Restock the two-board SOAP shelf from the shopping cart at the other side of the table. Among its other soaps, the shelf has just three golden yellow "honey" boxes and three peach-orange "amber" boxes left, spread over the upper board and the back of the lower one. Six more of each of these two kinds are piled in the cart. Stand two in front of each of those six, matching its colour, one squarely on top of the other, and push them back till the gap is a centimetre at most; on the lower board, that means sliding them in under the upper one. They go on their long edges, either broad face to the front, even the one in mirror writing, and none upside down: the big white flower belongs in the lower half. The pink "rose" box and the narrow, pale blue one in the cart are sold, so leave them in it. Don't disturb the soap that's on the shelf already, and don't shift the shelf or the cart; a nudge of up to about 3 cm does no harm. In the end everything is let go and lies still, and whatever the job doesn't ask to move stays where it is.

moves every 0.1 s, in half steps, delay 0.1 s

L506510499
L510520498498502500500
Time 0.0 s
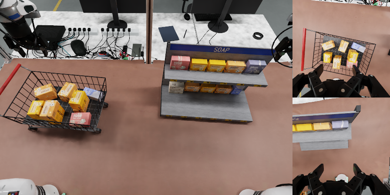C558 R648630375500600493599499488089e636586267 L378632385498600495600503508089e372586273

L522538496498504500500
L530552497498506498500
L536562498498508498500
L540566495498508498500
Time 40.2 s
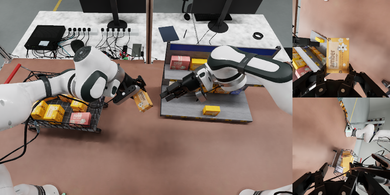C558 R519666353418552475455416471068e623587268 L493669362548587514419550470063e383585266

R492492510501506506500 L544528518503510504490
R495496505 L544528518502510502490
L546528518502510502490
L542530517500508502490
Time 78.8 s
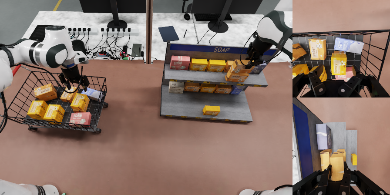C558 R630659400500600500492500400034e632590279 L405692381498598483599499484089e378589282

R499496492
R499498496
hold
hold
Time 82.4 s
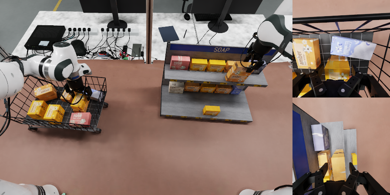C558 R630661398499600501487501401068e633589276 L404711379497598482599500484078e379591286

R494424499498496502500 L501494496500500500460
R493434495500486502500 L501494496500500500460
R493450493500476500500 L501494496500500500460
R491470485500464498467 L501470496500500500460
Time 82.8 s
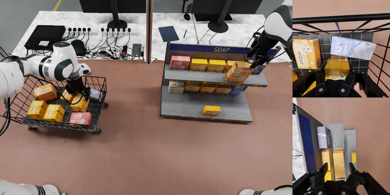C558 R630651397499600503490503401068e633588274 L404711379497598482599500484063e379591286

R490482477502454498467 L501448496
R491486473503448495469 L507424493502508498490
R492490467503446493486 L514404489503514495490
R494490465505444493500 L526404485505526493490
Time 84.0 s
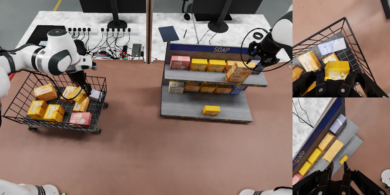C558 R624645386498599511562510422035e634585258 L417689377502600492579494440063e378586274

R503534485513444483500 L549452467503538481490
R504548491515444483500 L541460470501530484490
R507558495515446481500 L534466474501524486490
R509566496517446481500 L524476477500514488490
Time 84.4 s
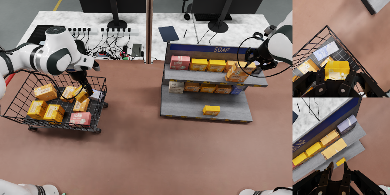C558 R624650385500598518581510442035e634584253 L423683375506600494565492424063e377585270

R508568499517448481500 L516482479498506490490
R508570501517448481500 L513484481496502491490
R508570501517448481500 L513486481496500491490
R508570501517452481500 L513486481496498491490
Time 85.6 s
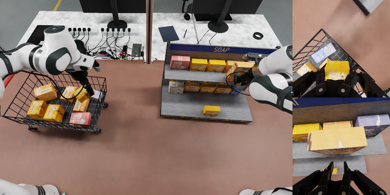C558 R624678385502592538599502489035e636584247 L425682373509599493561490421063e377585269

R507510505505494495500 L501494492
R507512505505494495500 L499498494
R509508504503496495500 L499500496
R509510504503496495500 L499500496
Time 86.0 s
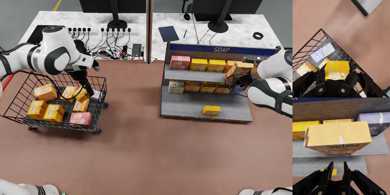C558 R624681385502591540599502490035e636584247 L425680373509599493561489422063e377585267

R509510506503496495500
R510506508503498495500
R510502508
R510498508
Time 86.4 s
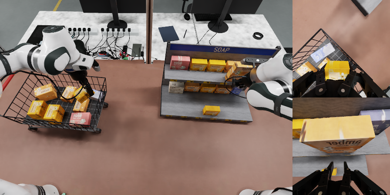C558 R623683385502591541600502491035e636584247 L425681372509599493561489422063e377585267

R510496510
R510496510
R510496510
R510496510
R510496510
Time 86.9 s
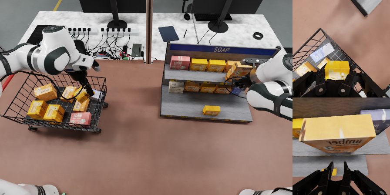C558 R624683385502591542600502491035e636584247 L425680372510599493561488422063e377585267

R506496509
R501496508
R497496507
R495496507
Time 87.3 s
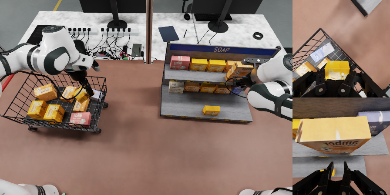C558 R625683385504591542600500491035e636584247 L425680372510599493561488422063e377585267

R495496507
R497496507
R499498506
R501500504
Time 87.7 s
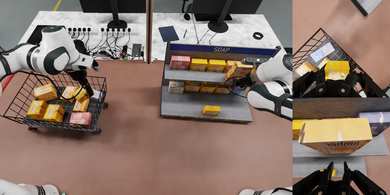C558 R625682385503590542600500491035e636584247 L425680372510599493561488422063e377585267

hold
R500504502
R500504502
R500504502
R500504502
R500504502
R500504502
R500504502
R500504502
R502504512 L504488499502508498490
R502504522 L506474499505518495490
R504504534 L514456498509530492490
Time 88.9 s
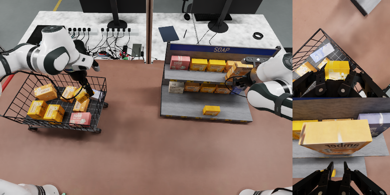C558 R625682386504590542600500491035e636584248 L425680372510599493559488420063e376585267

R503506540 L517440495510538490490
R504508542 L527436491512544490490
R501508540 L533436492514548489490
R499508539 L545446490514550489490
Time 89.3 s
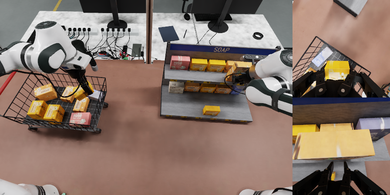C558 R626683391504591542600500490035e635584253 L428673371514599496542490410063e375584263

R499508537 L553456488514552489490
R499508537 L563468487516552489490
R499506537 L570476485516550489490
R499506539 L577486486519550491490
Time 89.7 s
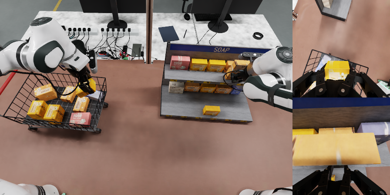C558 R626684396505591542599499490035e634585258 L435666368519598498516495401063e375583259

R499506539 L581494485521548490490
R498506535 L583500485523548490490
R497506531 L582502483522546488490
R496504523501496504500 L580502481522546488490
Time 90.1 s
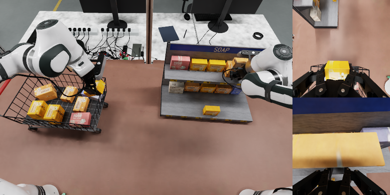C558 R626685400506591542599498489035e634585262 L446664365524597501489503401063e375583257

R495500515501496504500 L580500481523546490490
R494500513501496506500 L580500481523546490490
R494500511501496506500 L580500481523546490490
R492496499501496506500 L582500481525546491490
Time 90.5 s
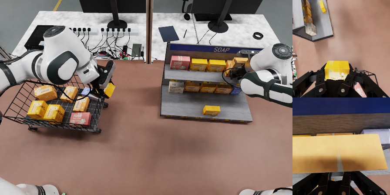C558 R627685401506591541599498490035e633585263 L458665361529596503465514407063e376583256

R492492487501496506500 L582500483525546491490
R486486466501496506500 L582500483527544491490
R480480447499496508500 L584500483527544491490
R462474434496494513500 L584502483527544491490
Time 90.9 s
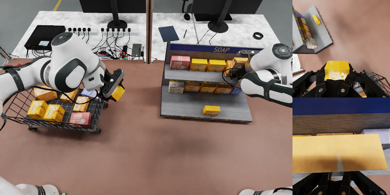C558 R626685401506591541599498490035e634585263 L469664357534594507445526421063e376583256

R444470425493492518500 L586502482527544491490
R428470428492490522533 L587504484527544491490
R422474437490490524533 L589506486527544491490
R419478444488488524531 L591510488525544493490
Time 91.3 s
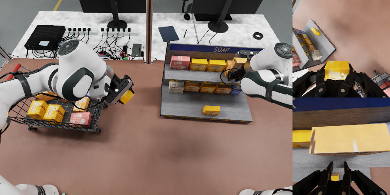C558 R619682395500592538600503492043e634585259 L480664352539591510429537440063e377583255

R418482450488488524518 L594514491525542493490
R417480458489488526505 L597524495523540492490
R418476462489488526500 L599532498521538492490
R418474464487488527500 L594544503517530493490
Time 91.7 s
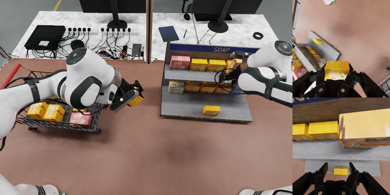C558 R607681390490594532599513495068e634584256 L490664349544589512419545462063e379584256

R417474466487488527500 L591550508513526494490
R417474470489488526500 L580550514509518494490
R416476473489490528500 L572548517507512495490
R416478475489490528500 L560536520503506495490
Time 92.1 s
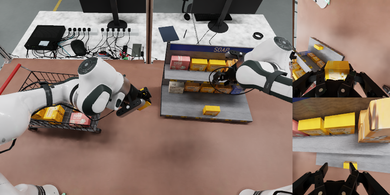C558 R596679385479595525597523498068e634584257 L499671347546588513416548476063e383584261

R416480477489488526500 L554526519503504495490
R415482479489488526500 L546514518
R414482483489488526500 L539506515
R414484485487490529500 L535504514
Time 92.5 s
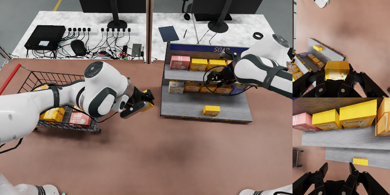C558 R584676381468593517595533499068e633584257 L501675348547587512416548477063e385585264

R414484485487490529500 L535502514
R414484487489490528500 L535502514
R412482487489488528500 L535502514
R410482486491488530500 L535504512
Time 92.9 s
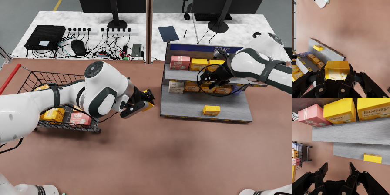C558 R573675378458590509591542500068e631585260 L502675348547587512416549477063e385585264

R410480486491490530500 L533504512
R412480485491490530500 L529506513
R412478485491490530500 L524506512
R410478486491490530500 L523504512
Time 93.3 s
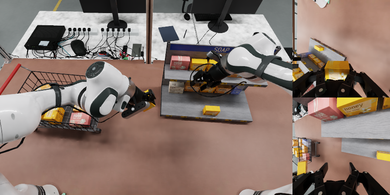C558 R561674375448585502585552500068e630585263 L503675348548587513416549478063e386586265

R410478486491492530500 L520504511
R410478488491492530500 L520502511
R410478488492492532500 L520504511
R410476488492492532500 L520504511
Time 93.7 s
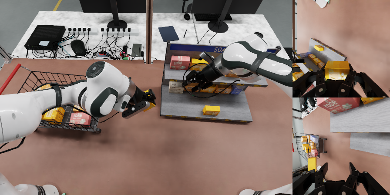C558 R550672372439579495579561500068e627586266 L503675348548587513416549478063e386586265

R411476490492492532500 L520504511
R413476489494492532500 L520504511
R411474490494492532500 L520504511
R413474489494492532500 L518504509
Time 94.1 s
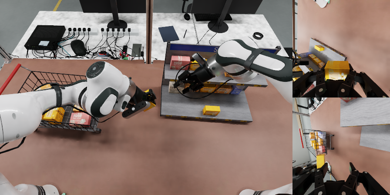C558 R538670368430571489571570499068e625587269 L504675349548587513416550478063e386586265

R415474491494492532500 L512504508
R436478497494496525500 L505502507
R443478500496496523500 L499500506
R447476499496498523500 L494498503
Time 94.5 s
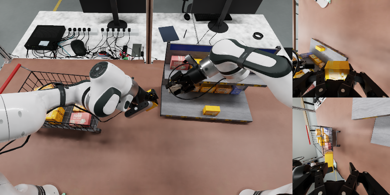C558 R528669366425563483565576497068e622589273 L507676349549586512416550478063e388586267

R447474499498498523500 L494496501
R458478502500498520500 L494496499
R462480503499498518500 L494496499
R466480504499498518500 L494498499
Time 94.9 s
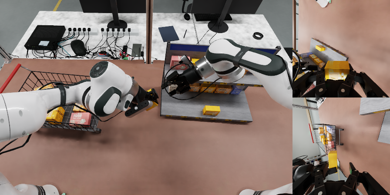C558 R522668364422559480561579496068e620590275 L507676350549586513416550478063e388586267

R466478504499500518500 L494498499
R466478504499500518500 L493498497
R470480505501500518500 L493498497
R472480505501500518500 L493498497
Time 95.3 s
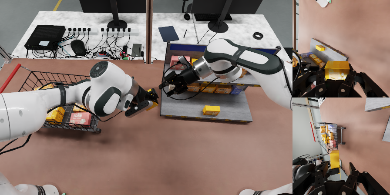C558 R519667364420556478559581495068e620590276 L507676350549586513416550478063e388586267

R470480505501500518500 L493498497
R475480507501500516500 L494498499
R479482508502502514500 L494498499
R483482509502502514500 L494498499
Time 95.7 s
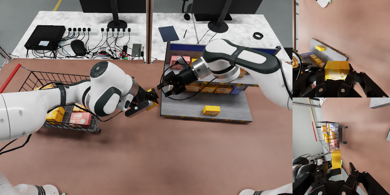C558 R517667363419554477557582495068e619591277 L507676350549586513416550478063e388586267

R485482509502502514500 L493498497
R487482508502502512500 L493498497
R487482508502502512500 L493498497
R487482508502502512500 L493498497
R487482508502502512500 L493498497
R487482508502502512500 L493498497
R487482508502502512500 L493498497
R491486508502502510500 L493498497
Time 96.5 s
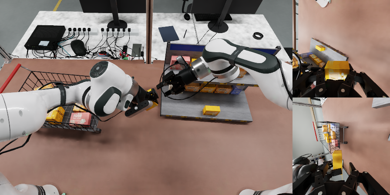C558 R516666363418553477555583495068e619591277 L507676350549586513416550478063e388586267

R495492507501502508500 L495498497
R499496504 L495498497
R501498504 L495498497
R501498504 L495498497
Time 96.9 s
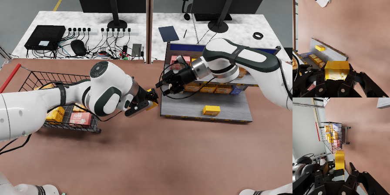C558 R515665364417550477553585495068e619591277 L507676350549586513416550479063e388586267

R503498504 L495498497
R503498504 L495498497
R503498504 L495498497
R503498504 L495500495
L495502495
L495502495
